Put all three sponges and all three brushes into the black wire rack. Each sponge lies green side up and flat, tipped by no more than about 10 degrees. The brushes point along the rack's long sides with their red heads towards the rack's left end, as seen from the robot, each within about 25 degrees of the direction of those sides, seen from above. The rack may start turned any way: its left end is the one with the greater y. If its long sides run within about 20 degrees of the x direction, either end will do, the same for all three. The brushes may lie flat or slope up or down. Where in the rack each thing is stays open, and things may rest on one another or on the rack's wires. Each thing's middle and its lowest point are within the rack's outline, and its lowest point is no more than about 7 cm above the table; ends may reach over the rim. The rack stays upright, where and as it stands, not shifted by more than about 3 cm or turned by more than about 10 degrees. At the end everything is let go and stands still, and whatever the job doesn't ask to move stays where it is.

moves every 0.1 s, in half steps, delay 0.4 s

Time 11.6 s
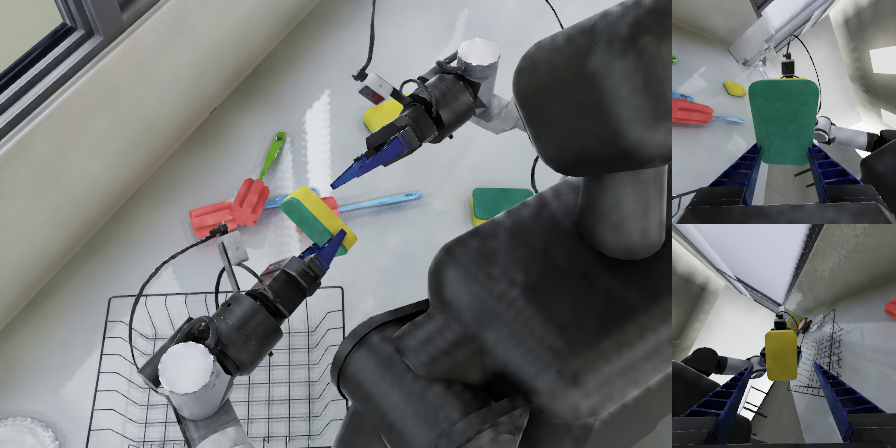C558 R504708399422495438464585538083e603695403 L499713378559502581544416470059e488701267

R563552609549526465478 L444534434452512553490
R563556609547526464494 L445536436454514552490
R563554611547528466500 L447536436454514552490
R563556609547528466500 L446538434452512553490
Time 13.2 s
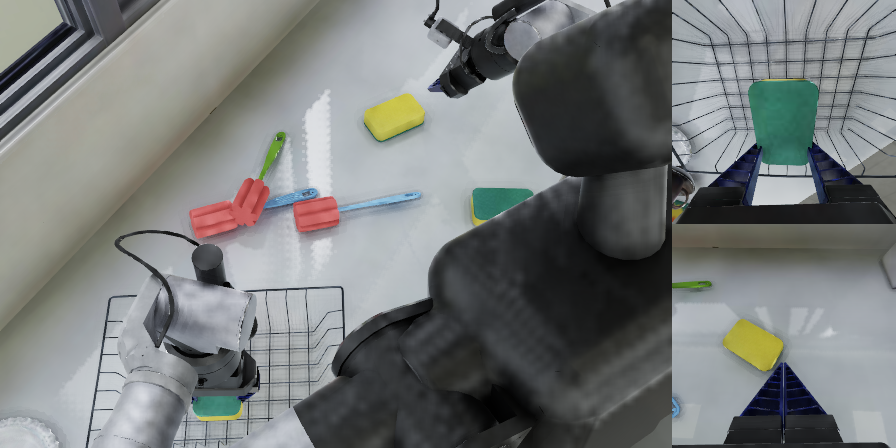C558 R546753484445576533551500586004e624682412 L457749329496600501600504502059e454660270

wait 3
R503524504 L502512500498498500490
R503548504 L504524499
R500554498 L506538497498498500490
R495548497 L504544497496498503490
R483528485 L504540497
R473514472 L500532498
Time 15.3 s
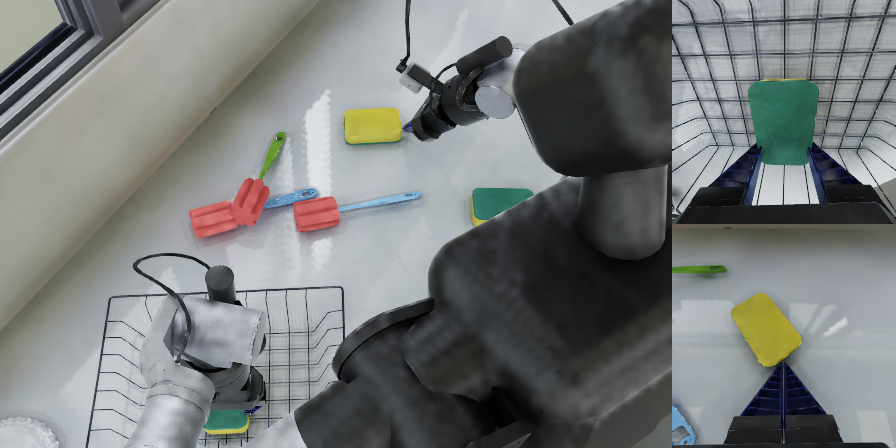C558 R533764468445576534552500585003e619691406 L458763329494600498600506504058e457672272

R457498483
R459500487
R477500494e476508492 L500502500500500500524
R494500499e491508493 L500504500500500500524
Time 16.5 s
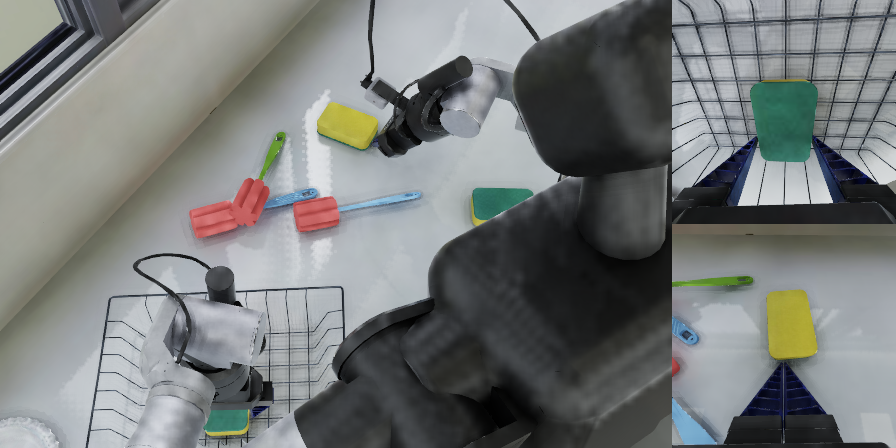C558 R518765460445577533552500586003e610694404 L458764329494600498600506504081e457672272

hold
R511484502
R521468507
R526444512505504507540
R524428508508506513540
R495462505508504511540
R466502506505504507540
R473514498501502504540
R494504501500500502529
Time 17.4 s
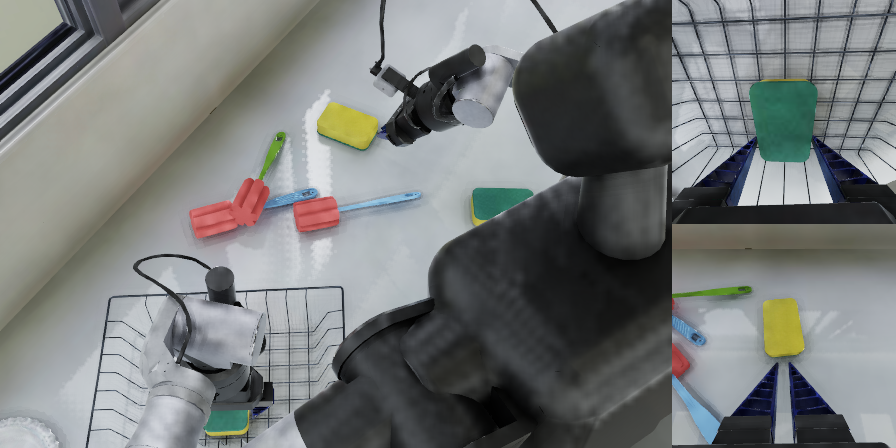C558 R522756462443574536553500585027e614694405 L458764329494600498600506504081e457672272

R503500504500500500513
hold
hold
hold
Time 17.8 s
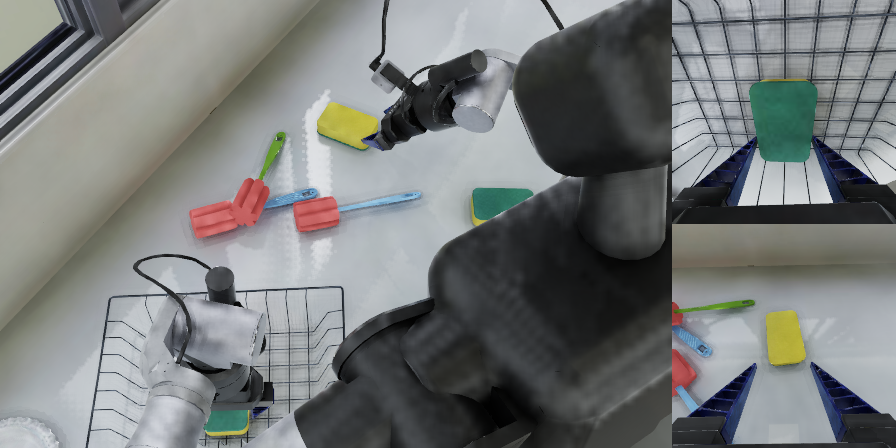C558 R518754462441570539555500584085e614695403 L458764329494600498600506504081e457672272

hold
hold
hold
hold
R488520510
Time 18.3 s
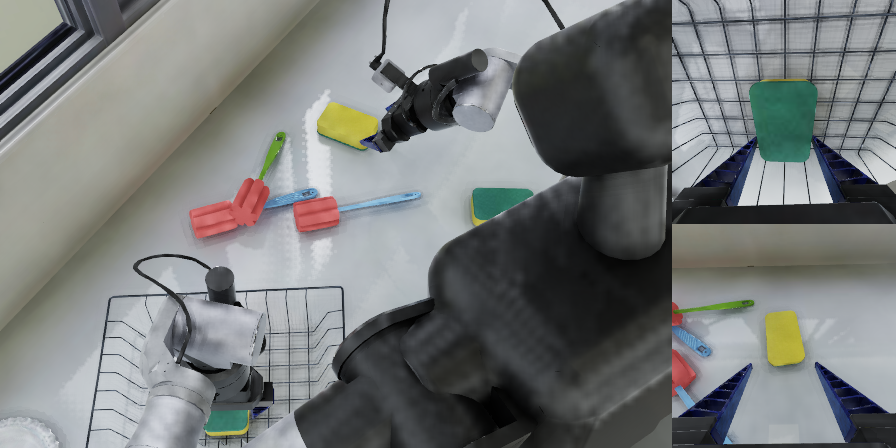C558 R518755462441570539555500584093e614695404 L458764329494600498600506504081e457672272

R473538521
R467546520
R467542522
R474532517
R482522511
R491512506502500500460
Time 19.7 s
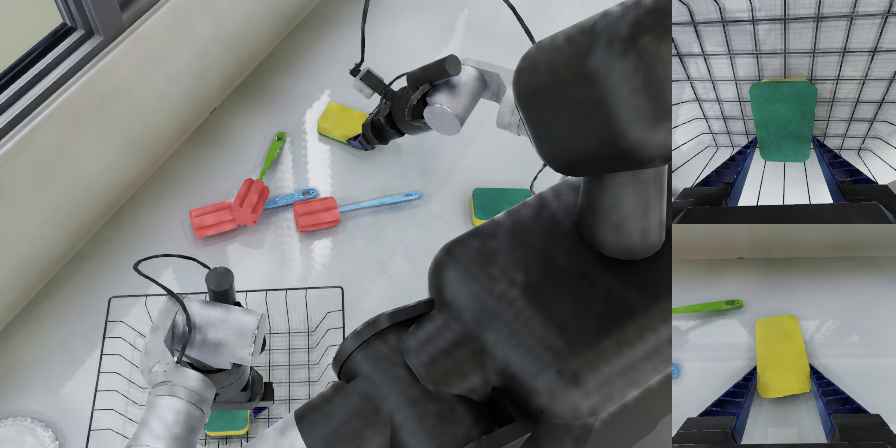C558 R510765469441571539555500583066e600693404 L458764329494600498600506504081e457672272

R494486499
hold
hold
hold
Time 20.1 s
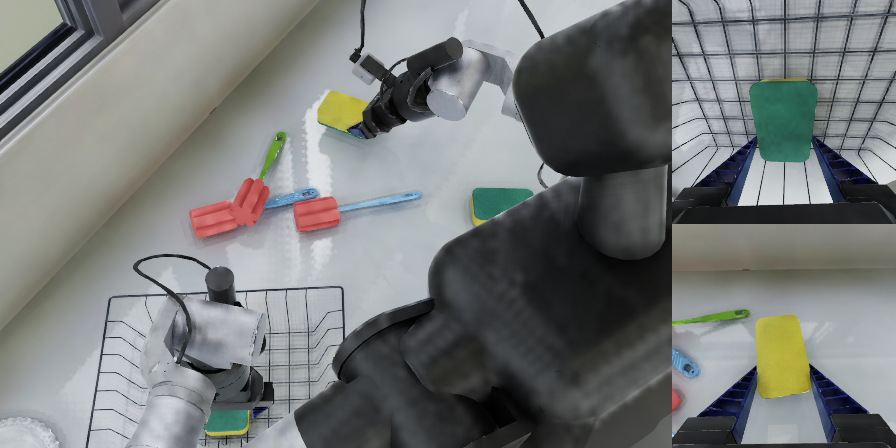C558 R510756469441571539555499584066e603691406 L458764329494600498600506504081e457672272

hold
R498488476498500502490 L500476500
R494476454497500505490 L502454500
R489456423476500516490 L507424519503498495500
R487442399456502526490 L518404533507494491500
R486432395441502534490 L521396563523480468513
R486434393432502542490 L531402578537466443513
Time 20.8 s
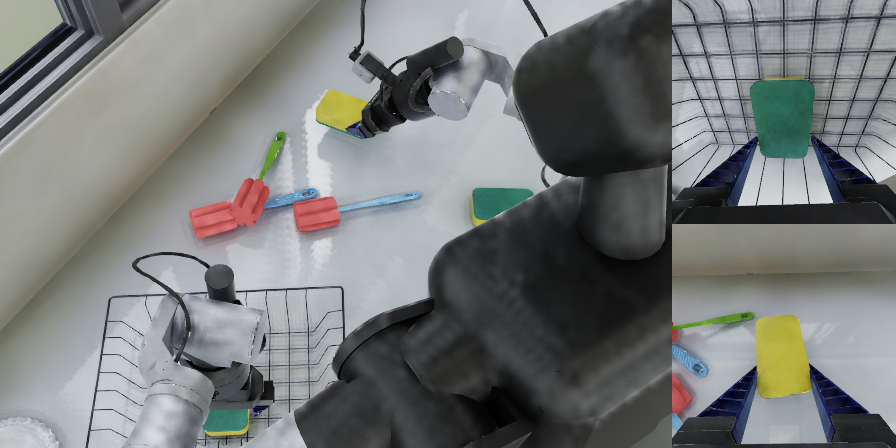C558 R510753465441571538555501583066e605692406 L458761329495600498600506504081e457670272

R491436400430504542490 L522412581542456438507
R492438396428502541490 L523418577540454434500
R488436394428502543490 L526422579539454432500
R488438396428504543490e504552428 L526424581541456432500
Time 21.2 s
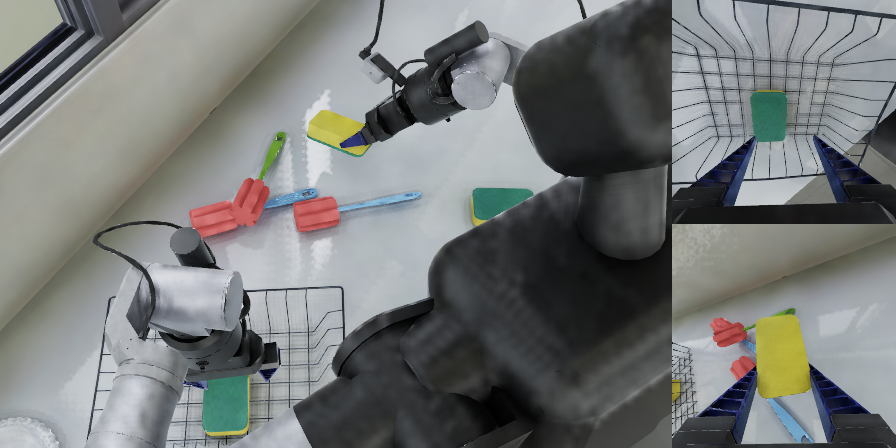C558 R506742444426566514551542575066e613695404 L464742338515598510598484513090e455663271

R490438394428502541490e498554415 L530426582541456432500
R490436394428502541490 L530428582541456432500
R490438396437504537490 L535430589538460437500
R490442394445504532490 L540432595535464441500
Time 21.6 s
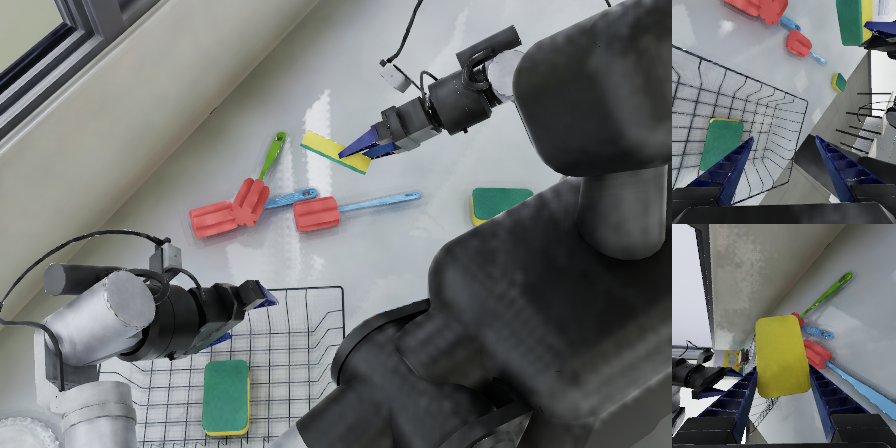C558 R504728421409539486531587539066e618701395 L472725355550573547570434528094e460669265

R492450416467502520490 L544452580523480466500
R494464438487500508490e528502475 L539476562508494488500
R497480472e527496504 L522488533
R502498486 L510494510
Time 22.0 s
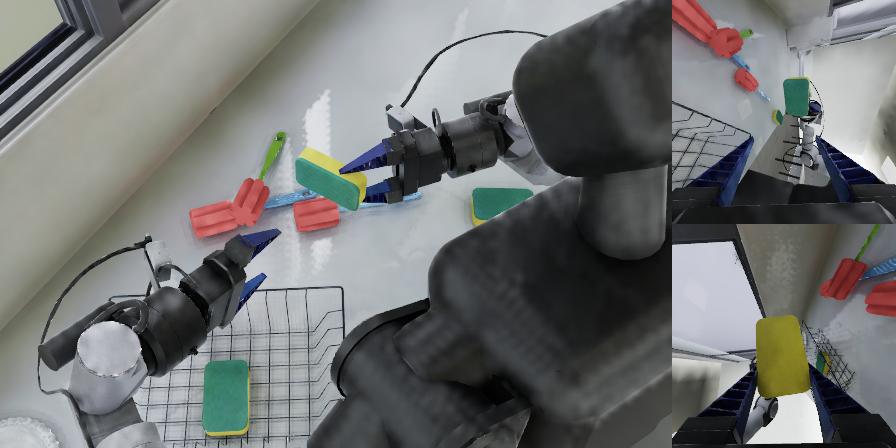C558 R501715399403502477505600492066e617711377 L479710373554528579522404519094e471686264

hold
hold
hold
hold
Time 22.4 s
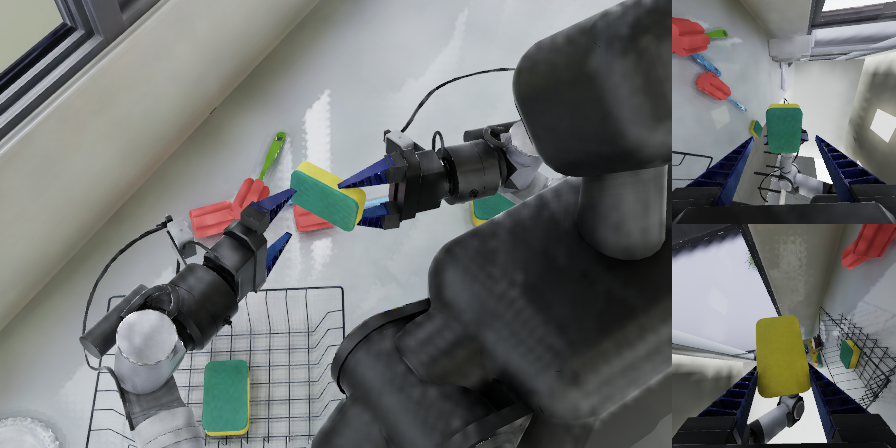C558 R500709389403494477498598481066e620712370 L485705383552517584511402513094e475693268

L519506515502500500500
L536512532504498501500
L544510545
L540506554
L530504544
L521504529
L511504514500500500460
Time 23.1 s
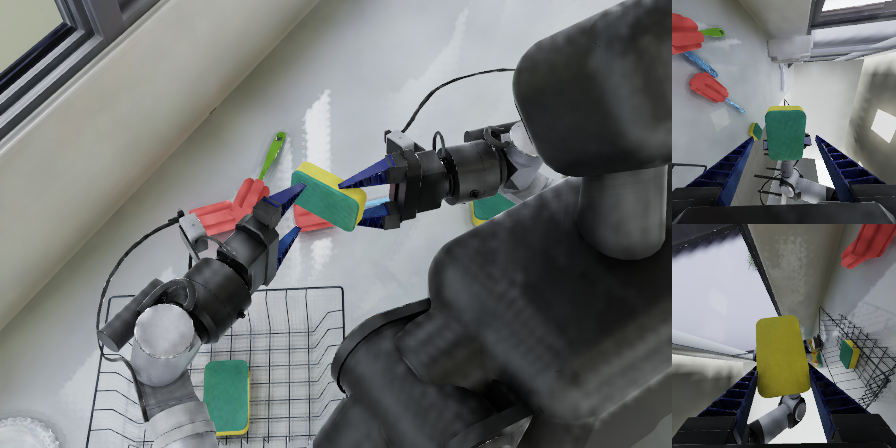C558 R500709389403494477498598481066e620712370 L489707388551516585512401512094e476695270

L505500507502500500460
L500500502502500500460
L500500502500500500465
L500498500500500500466
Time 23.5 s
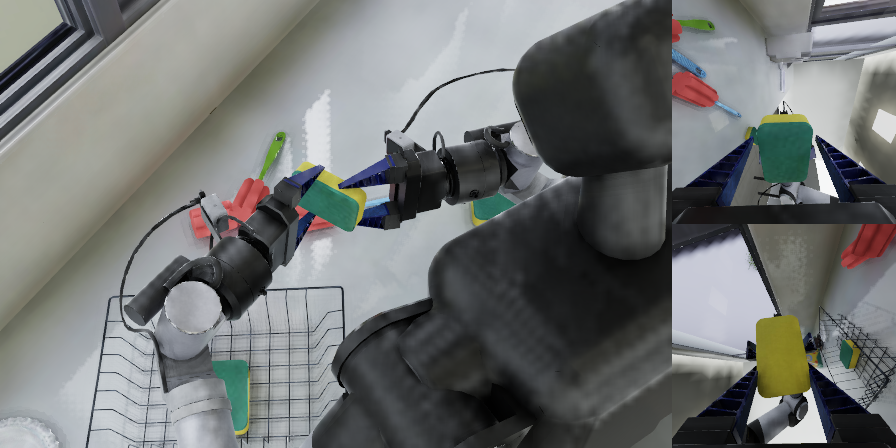C558 R500709389403494477498598481066e620712370 L494708396551516584512401511087e476698276

L500498500500500500466
R500498498500500500527
R500498498500500500527
R500500500500500500522
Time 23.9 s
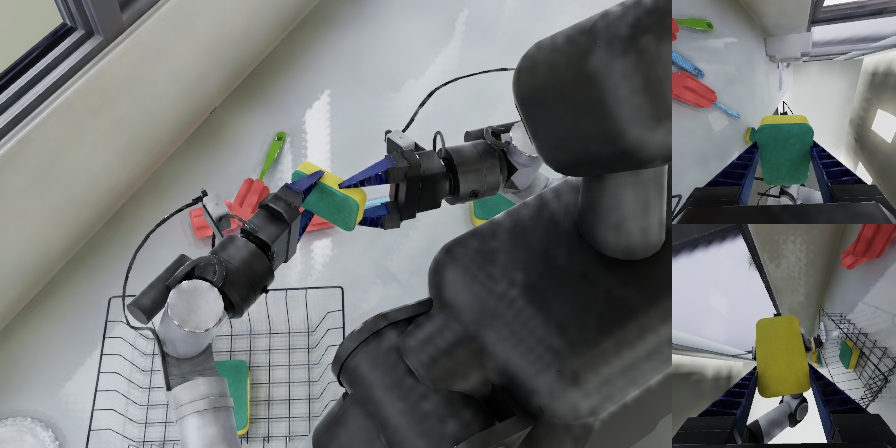C558 R500709389403494477498598481066e620712370 L495708396551515585512401511066e476699276

Re513494518
R521504507e529490517 L492498487
R540506509 L483494474
R570514520499502496500 L474502454498500502490
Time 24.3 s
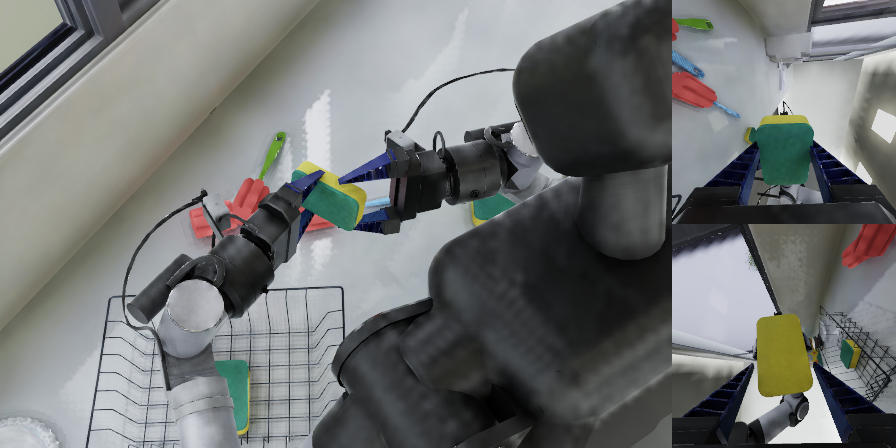C558 R500708389403494477498598481090e621712370 L495708397551515585512401511065e476698276

R594520531497504494500 L468510441497502505490
R613536544478518477500 L466530433482516525490
R618546549461530464500 L468546432471528545490
R620550547452538453500 L472546442469534556490
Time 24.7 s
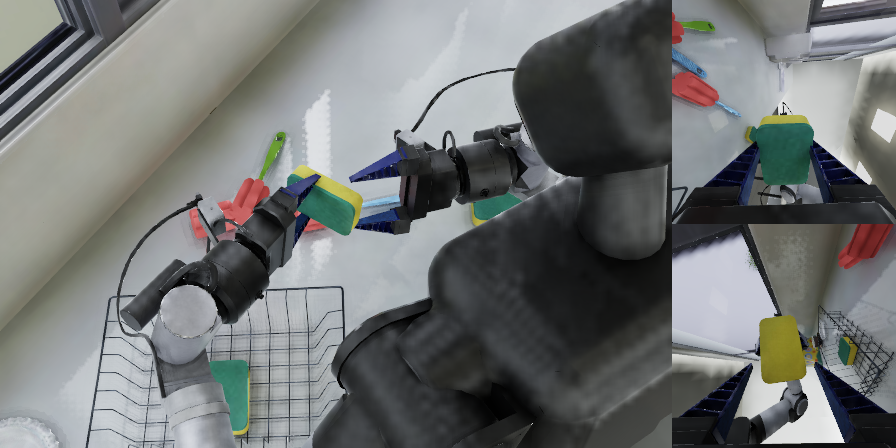C558 R506709390403494477498598480092e627710371 L492708393551516585512401511065e475697274

R615550545447542448500 L477548447467534556490
R612546540449542448500e606402492 L483546450467536556490
R610544540449540450500e590390515 L485548450465536557490
R611544542447540450500 L484550452465536557490
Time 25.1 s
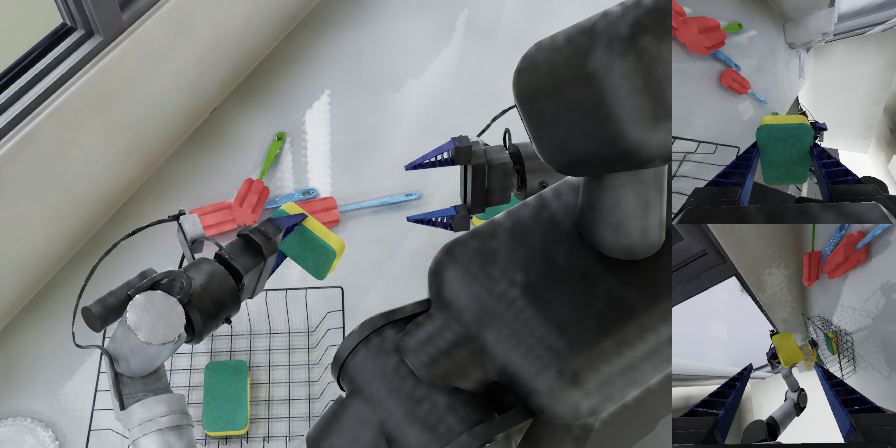C558 R529717399401510492512590458092e647703365 L486715379556540573536409521065e468687270

R611548542447540448500 L486550454467538556490
R615554545444544445500e534396559 L486552454467538556490
R622560550441546441500e515414564 L486552456465538557490
R627570554446542444500e500442559 L489560457468534552490
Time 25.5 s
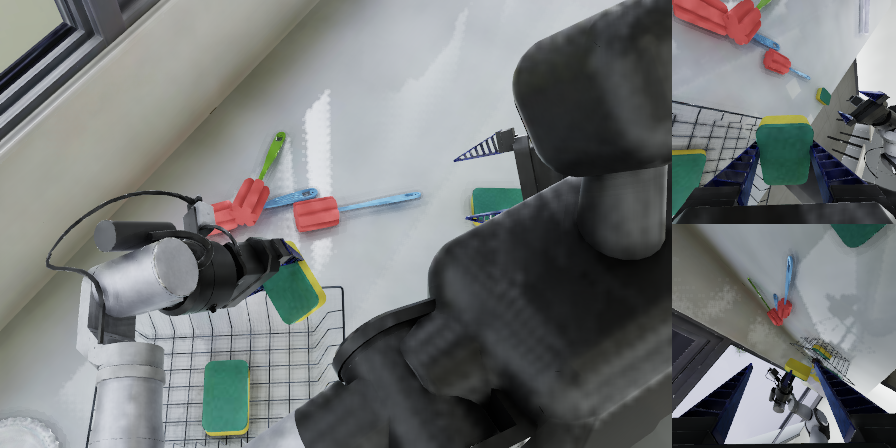C558 R552727407412546509522558422092e667683365 L481725369546577544575440527065e456673276

R622576560458534454500e490472550 L491568461471532545490
R574568544480518477500 L497562470482520525490
R533560527494506491500 L501550484493508507490
R510534510 L496528490e498496498
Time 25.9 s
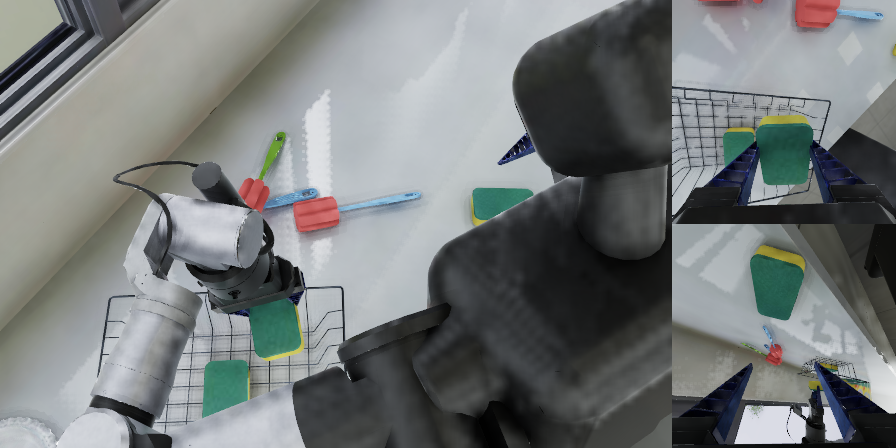C558 R574739414437577506510515402092e673666376 L477737359516598514597483514065e451669289

R503510508 L501512494e496490501
hold
hold
hold
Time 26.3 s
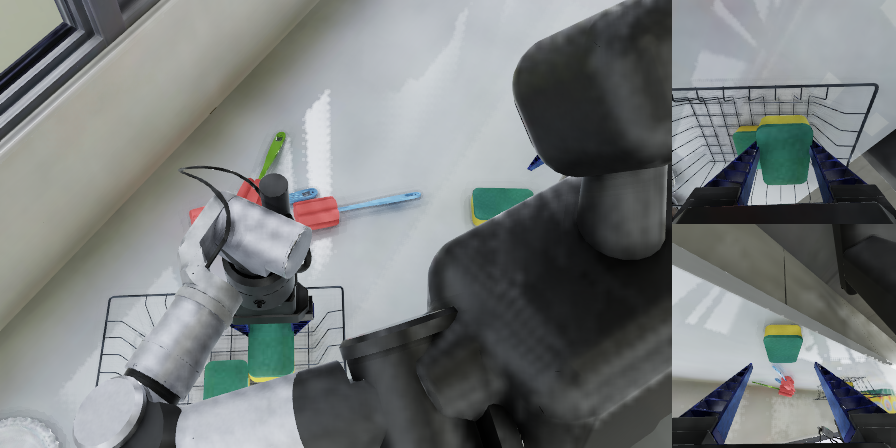C558 R587752422451587500499500400092e671666381 L476748355500600503600500503065e452674296

hold
R494524499 L502528500
R487548498500500502500 L502556500500498498490
R477554498 L503564493
R474550502 L499558496
R476536502 L501542496
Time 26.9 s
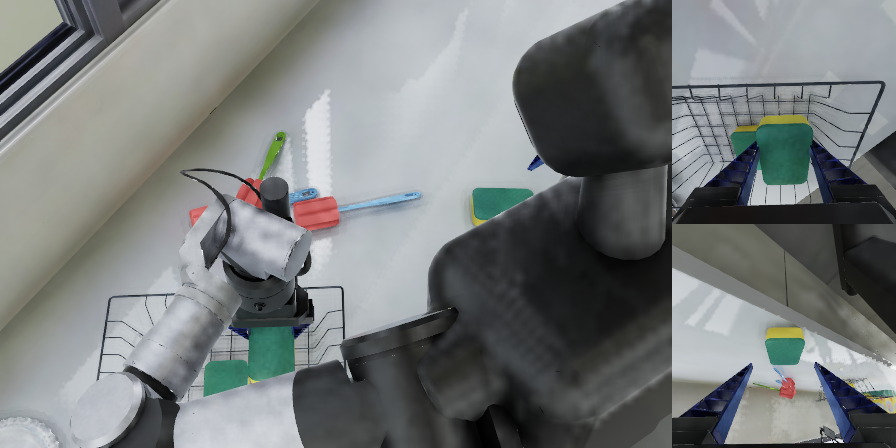C558 R587753422451587501499500400092e671668382 L476749355500600503600500503065e452673297

R484526501 L501530496
R492512503500500500460 L500516498500500500517
R496504503500500500460 L499508496500500500517
R498500502500500500460 L499504496500500500514
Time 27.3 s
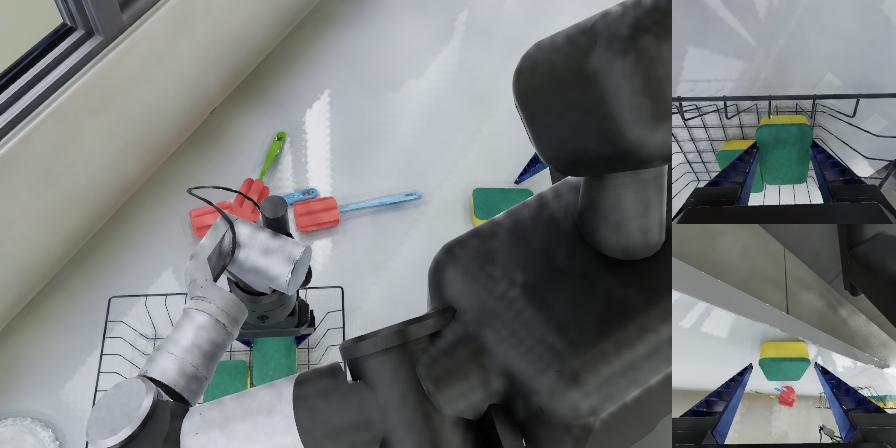C558 R583763422450587500499500400092e667676382 L476761355501600503600499504065e454678297

R498502500500500500470 L499502496
R500482500500502500473
R500462500500502500473
R500446502502500500473
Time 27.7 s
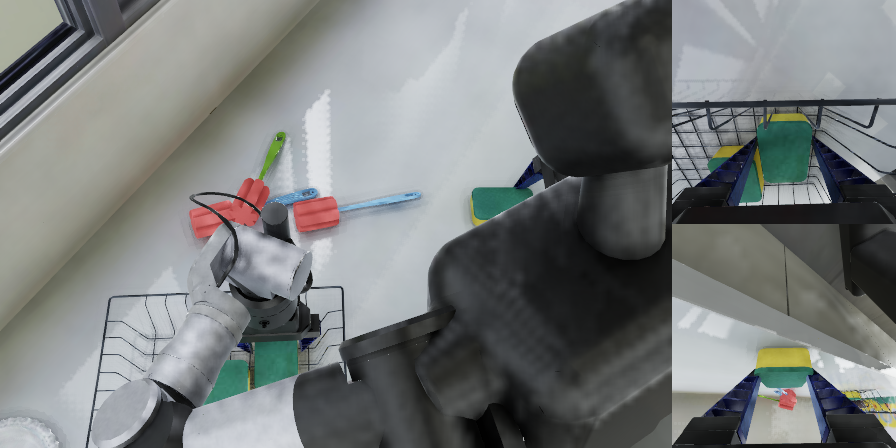C558 R581766422450587500499500400058e665678382 L476763355501600503600499504080e455680297

R500442500
R500464500
R500488500
Re499508494
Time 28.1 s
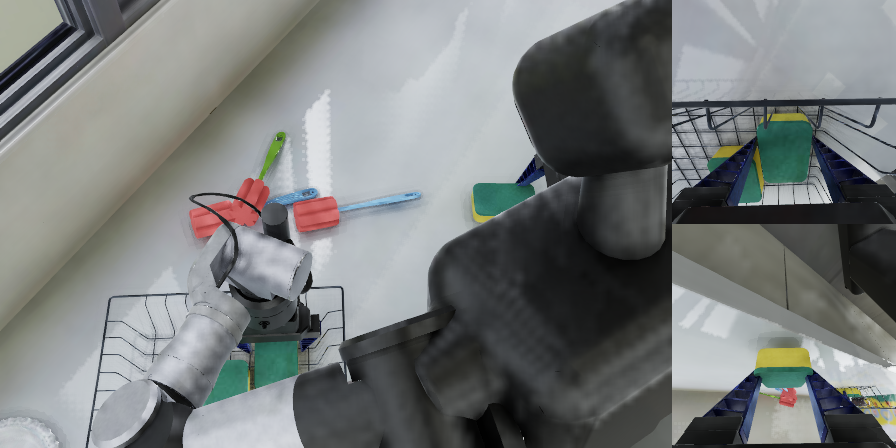C558 R581761422450587501498500400057e666676383 L476764355501600503600499504081e455680296

Re499508496
hold
hold
hold
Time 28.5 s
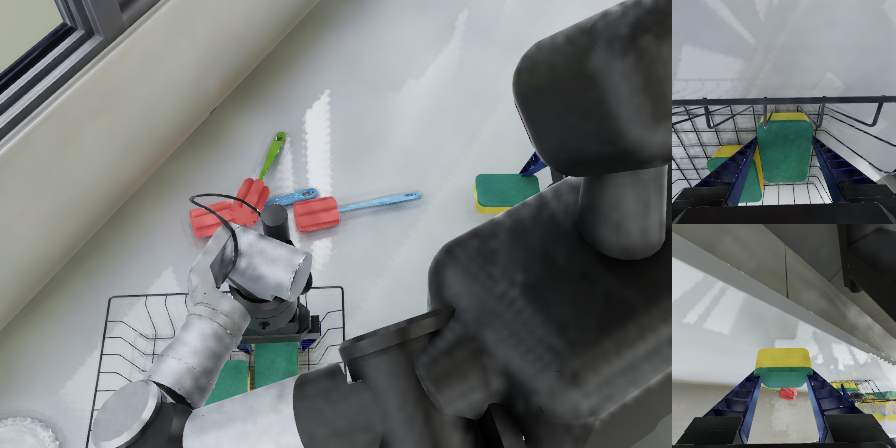C558 R581755422450587501499500400057e668672383 L476764355501600503600499504081e455680296

R480490499 L500480500
R461484495 L500460500
R425470486504496499490 L501428518500496500500
R404462482506494497490 L506406534502490498500
R385450479510492498490 L510400561505460493514
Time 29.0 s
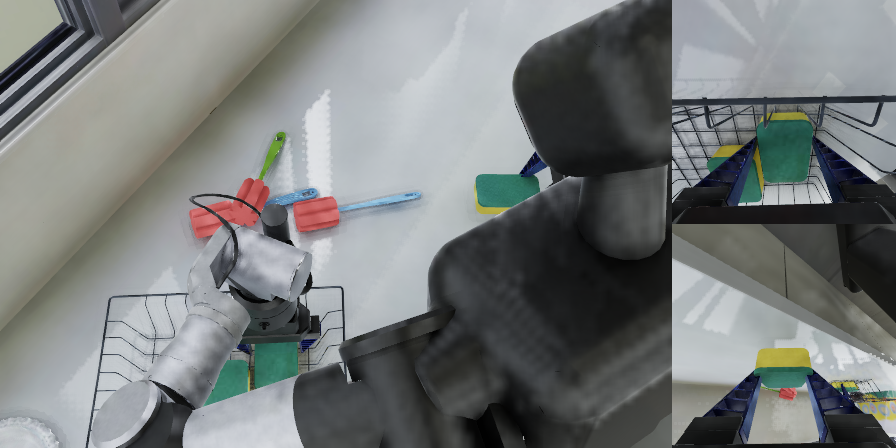C558 R581755422451587501498500400057e668673383 L476763354501600502600499504081e455679297

R385452477511492496490 L515404575504430487514
R382450475511490496490 L518414582503420483507
R383450477511490496490 L516420581503418483500e494468546
R383450479513492496490e377544549 L517424578505416483500e491460542
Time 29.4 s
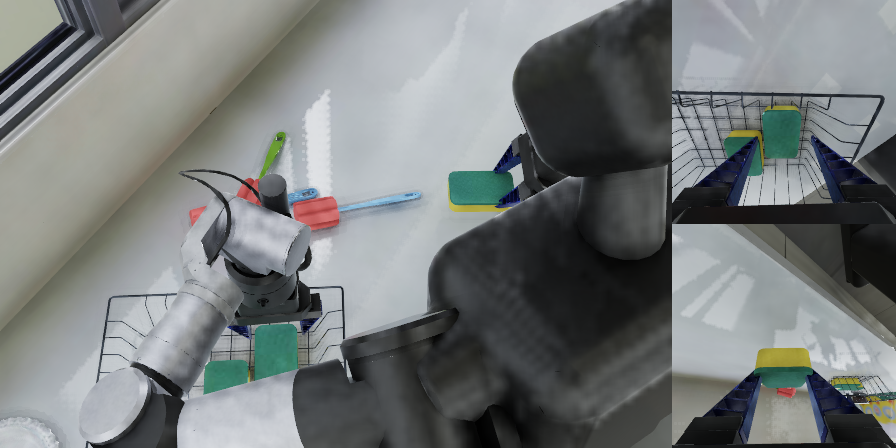C558 R566749420453588503499503400057e661678389 L477749358503600502599497513084e453675300

R383450479513492496490e365536543 L514426581504416485500
R383450477511492496490 L518430582503418483500
R387454481511492494490 L520430584505418483500
R391456482511494494490 L523432589503424483500e505466552
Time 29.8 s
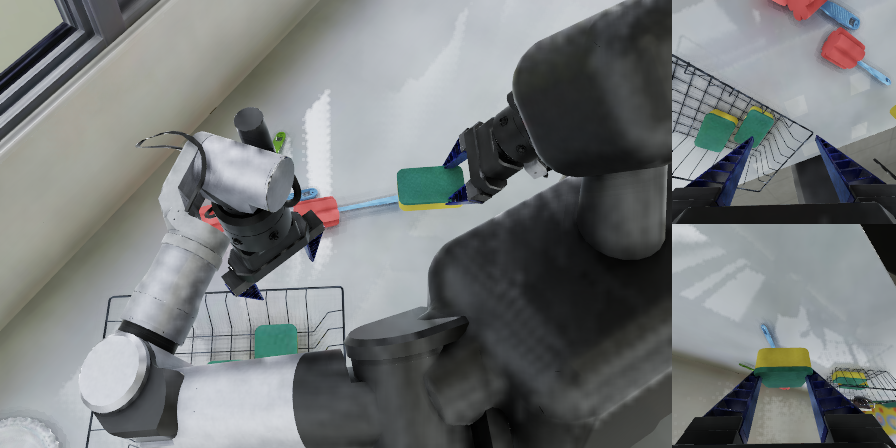C558 R543740416456590508504511401057e642687400 L481731373512599508573485567094e453671310

R396456483510496496490 L525434597504430485500e511458565
R419466487506496497490 L522468579503460493500
R442478492 L520502559502488498500
R473492498 L511510529
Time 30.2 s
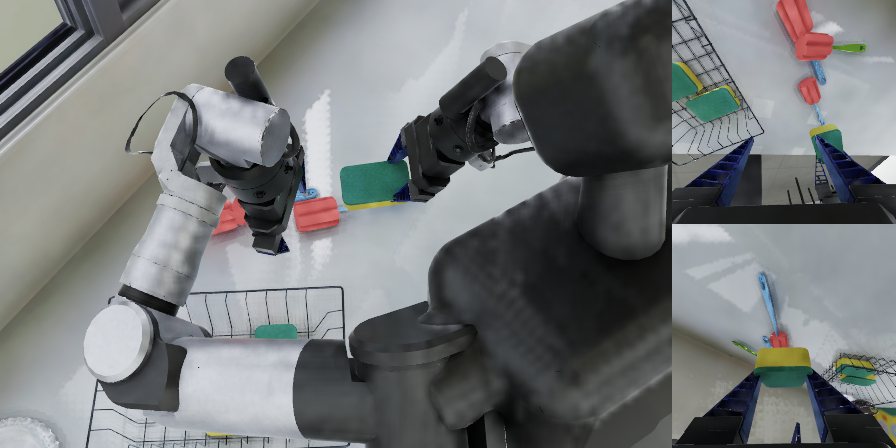C558 R519730412459590514510519402057e614690408 L485717390515597519518478596094e454668319

R492498499e495490507 L504502510
Re503492508
Le498490500
Le498490500
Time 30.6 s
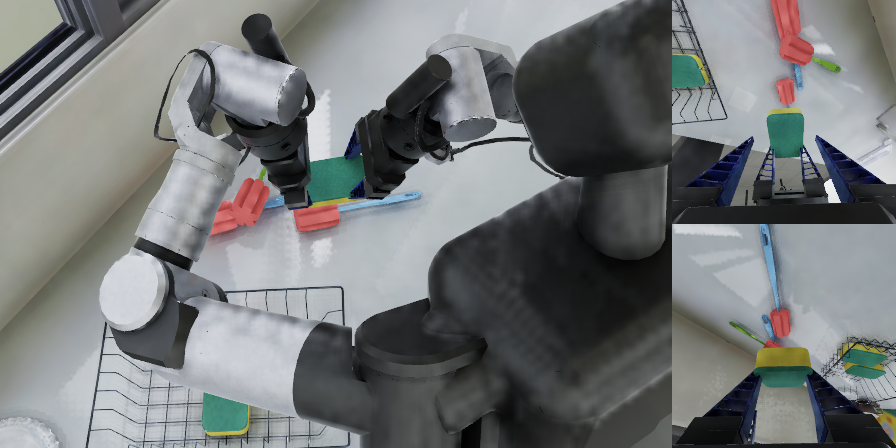C558 R504724409460590516512522403057e596686409 L490713405515596525492476597094e456664329

hold
hold
hold
hold
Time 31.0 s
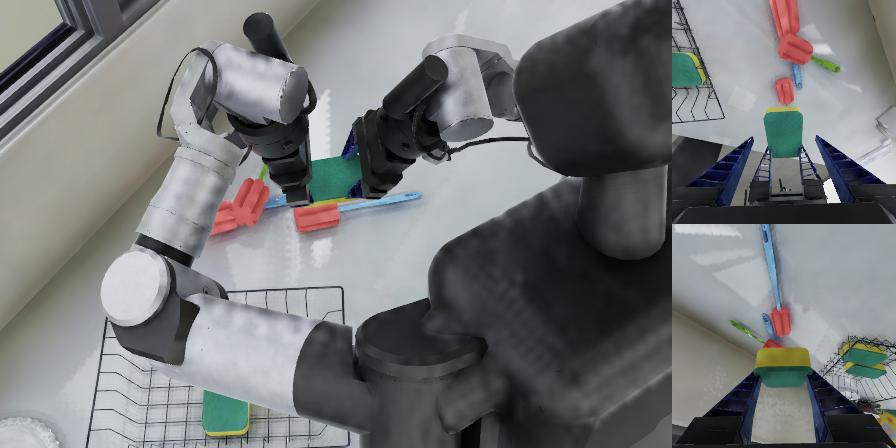C558 R504724409460590516512523403057e595685410 L490713405515596525492476597094e456664329

hold
L511518504500498498500
L522536510500496498500
L520554511
L514560512
L507550507
L505534505
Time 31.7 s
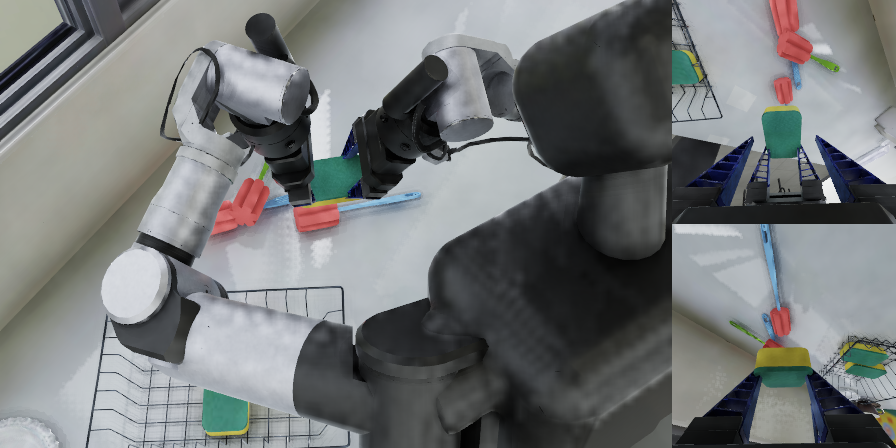C558 R504724409460590516512522403057e595685410 L491715406515596525491476597094e457664330

L501518504500500500460
L502510500500500500460
L500506498500500500460
L500504500500500500470
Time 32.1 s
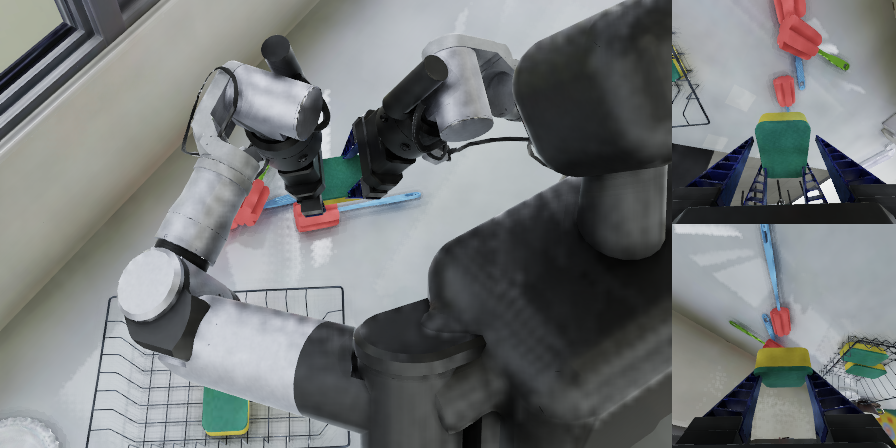C558 R504724409460590516512522403057e595685410 L494724409515596525490476597094e459669331

L498502500500500500474
L498502500500500500474
R500498498500500500534 L498502500500500500474
R500498498500500500534
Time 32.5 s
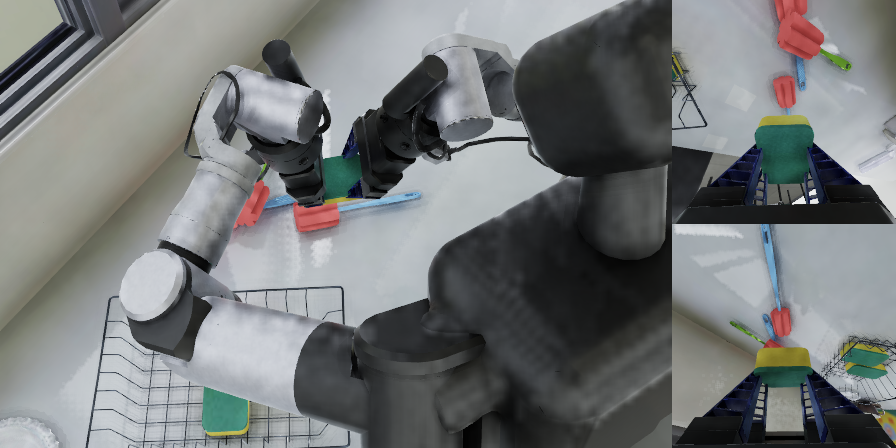C558 R504724409461591516512522403057e595685410 L494726409515596525490476597057e460670331

R502498500500500500526
R502498500500500500507e506486511
R510482498e507476519 L499482496
R516464497 L496464490
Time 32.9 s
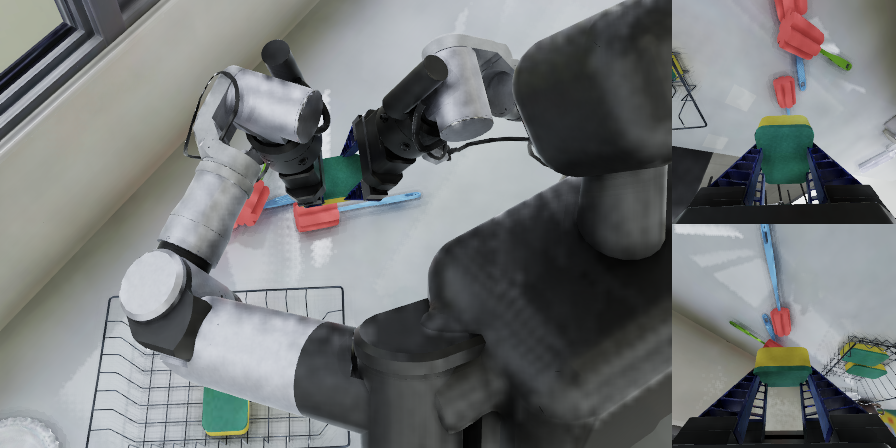C558 R504724409461590516512522403074e595684410 L494726409515596525490477597057e460670331

R546454506 L470460467500504502490
R572452518 L446468444500510502490
R596484540e603478523 L421498420497542509490
R602514554e630484510 L414520409496570515490
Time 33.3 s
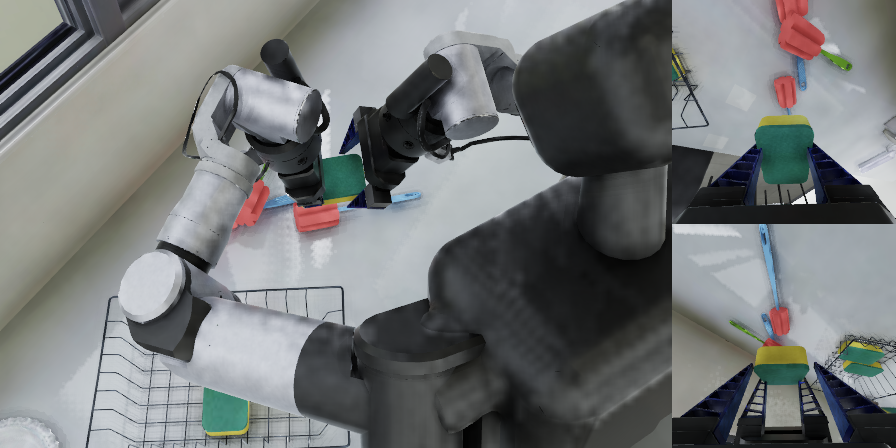C558 R505721408461591515512522403090e598682412 L494724408516596525490477597057e459669330

R587528548 L409534406495578517490
R560522532 L412538410495582517490
R529512517 L414542411495584517490
R510504509 L416546409493584517490
